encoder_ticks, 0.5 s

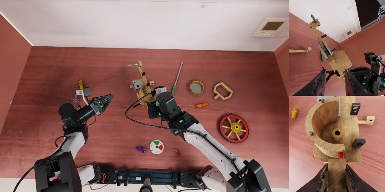R joints 36 82 54 -15 -2 23, 319 1 172, 54 47 -70, 36 -88 -31, 20. L joints 17 80 22 49 66 -49, 330 189 214, 66 -75 -4, -40 -39 83, 25. Camera 47 17 934, 38 2 -93, 4 -100 -1
2461,2987,2659,1873,2020,2307,20,2247,2958,2302,2610,2799,1489,25

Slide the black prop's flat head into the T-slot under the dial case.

2566,3138,2822,1666,2289,2577,0,2247,2958,2303,2610,2799,1489,24
